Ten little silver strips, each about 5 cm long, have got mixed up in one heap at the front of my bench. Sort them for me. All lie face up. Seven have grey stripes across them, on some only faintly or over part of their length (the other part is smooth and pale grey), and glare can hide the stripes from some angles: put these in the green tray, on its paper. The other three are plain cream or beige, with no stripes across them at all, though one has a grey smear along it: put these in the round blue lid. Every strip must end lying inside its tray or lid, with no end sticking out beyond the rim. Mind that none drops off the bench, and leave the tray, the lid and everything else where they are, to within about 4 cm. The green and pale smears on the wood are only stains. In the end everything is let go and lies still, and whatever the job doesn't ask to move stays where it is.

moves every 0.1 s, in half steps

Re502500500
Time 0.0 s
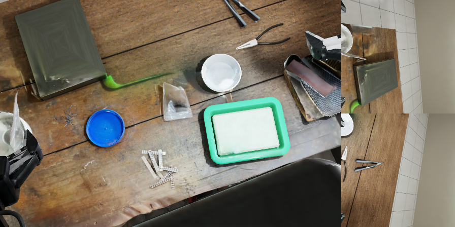C575 R566660336456559568583498556107e595653227 L432659285481558579598502522107e455653175

R502502500500498498500e510496500
R506504501501496494500e522492501
R512506503500494490500e536488503
R512508503501492488500e546482505
R513508505501490486500e556476505
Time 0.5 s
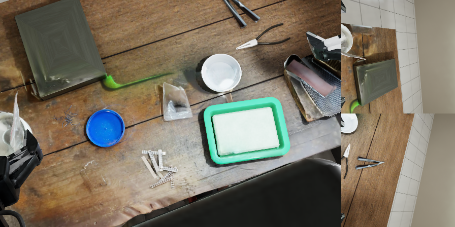C575 R567660336456561566580493560107e602650228 L432659285481558579598502522107e455653175

R516510504501488486500e565470505
R516508504502486484500e572462509
R516510504502484482500e577454513
R512508503500482482500e582444520
R510510500500482482500e583436524
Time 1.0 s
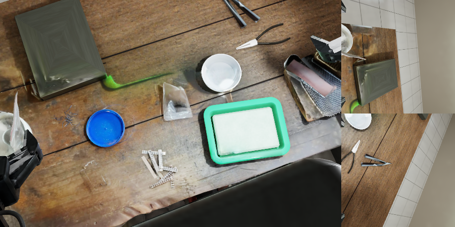C575 R569662337455565561569482570107e620639231 L432659285481558579598502522107e455653175

R506506501500482484500e581428530
R502508499497480485500e577420537
R498506500497480485500e573412547
R490508498496482485500e565406555
R483506494495482486500e556400565
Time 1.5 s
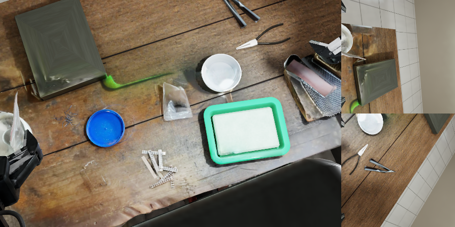C575 R566663337453571552555477580107e637619242 L432659285481558579598502522107e455653175

R475504492492482490500e545396570
R469508491490484491500e532396580
R461508491490486491500e516398588
R454512487488486491500e502402593
R448514483487488493500e486406600
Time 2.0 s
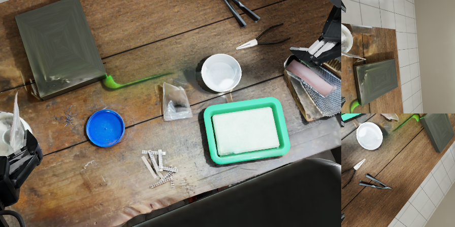C575 R556664334450577540544483588107e642595263 L432659285481558579598502522107e455653175

R443516480485492494500e471412602
R436524474483496492500e454422606
R429530469482496491500e439434607
R426532464482498491500e428442604
R429536462482500489500e416454599
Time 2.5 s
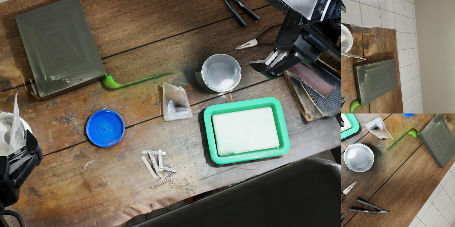C575 R538669327454585527543495590107e629578288 L432659285481558579598502522107e455653175

R427540453482502488500e406468592
R426542447483504486500e399480585
R429546437483504486500e393490577
R432548434483504486500e389500568
R437550427483504484500e387508557
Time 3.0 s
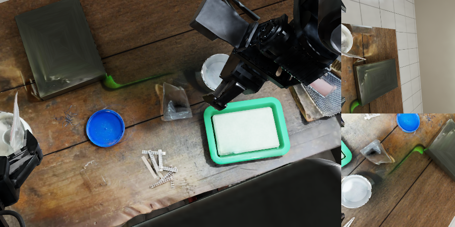C575 R521679313466593516549503587107e604574307 L432659285481558579598502522107e455653175

R442548424484506482500e388516547
R450546418486506480500e390522537
R454542417488504481500e395526526
R461538414488502481500e401528519
R468534420490502481500e409530511
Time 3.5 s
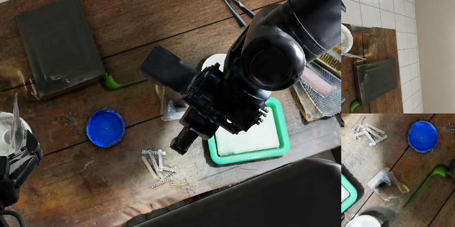C575 R511689294484598507555503583107e579579314 L432659285481558579598502522107e455653175

R473528424490502481500e417530504
R479524427492502484500e426528501
R481520434493502486500e435524497
R487516443495500488500e446522495
R490512456496500491500e458518494
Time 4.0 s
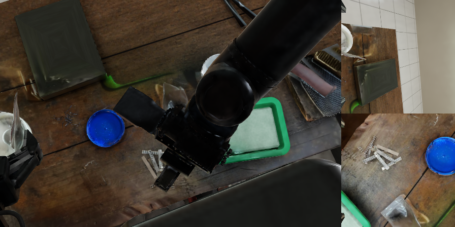C575 R507694278497600501557501582107e563584314 L432659285481558579598502522107e455653175

R493508468498500493500e470514495
R495504480e480508497
R496502491e490504498
hold
hold
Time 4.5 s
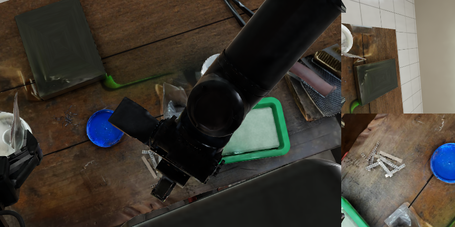C575 R506695275499600500557500582107e559586314 L432659285481558579598502522107e455653175

hold
hold
R489504493500480498460
R478510489500460498460
R459518484500440500460e434516482
R449522480502426500460e424528475
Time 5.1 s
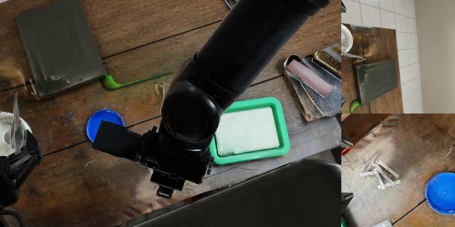C575 R502697272500600500527500596060e550587311 L432659285481558579598502522107e455653175

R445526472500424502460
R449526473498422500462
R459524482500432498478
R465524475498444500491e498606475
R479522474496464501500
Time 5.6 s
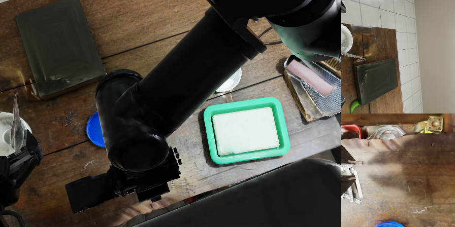C575 R492703269500600502467498594016e539601305 L432659285481558579598502522107e455653175

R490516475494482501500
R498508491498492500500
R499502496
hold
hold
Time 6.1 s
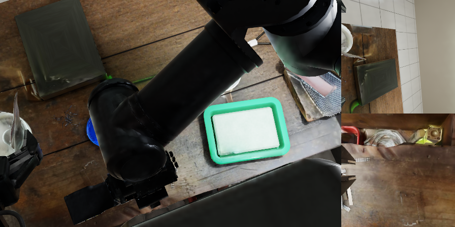C575 R491705267500600500462500592016e539607303 L432659285481558579598502522107e455653175

hold
hold
R503506488500500500506
R507510473500498500506
R509512469
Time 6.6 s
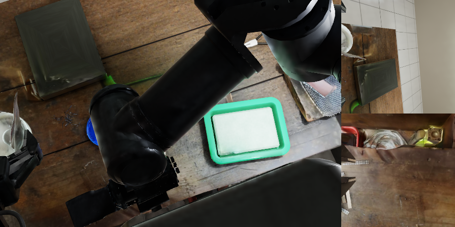C575 R492706265500600501461499592021e540609303 L432659285481558579598502522107e455653175

R507512473
R503508486
R501504494
hold
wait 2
R500504500500496500500
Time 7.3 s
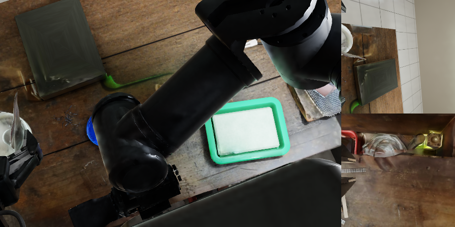C575 R492708262500600500460500592022e540612301 L432659285481558579598502522107e455653175

R500508500
R500510498498496500500
R500508500
R500508500
R500510500
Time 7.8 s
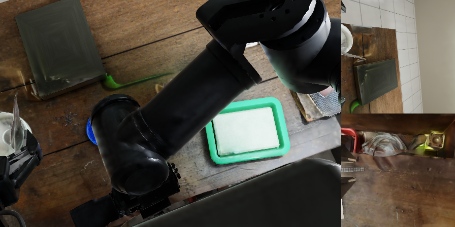C575 R492710263500600500458500591022e540613301 L432659285481558579598502522107e455653175

R500512498
R502508499
R500506498
R500506500
R500508500
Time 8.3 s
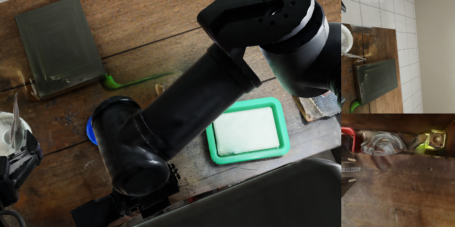C575 R492712263500600500458500591022e541615300 L432659285481558579598502522107e455653175

R502510499
R502510499
R502510499
R500510498
R500500500
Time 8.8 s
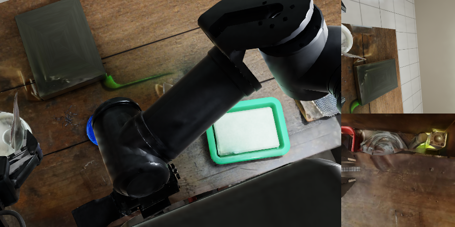C575 R492713263500600500458500591022e541616299 L432659285481558579598502522107e455653175

hold
R502498500
hold
hold
R500500500500500500478
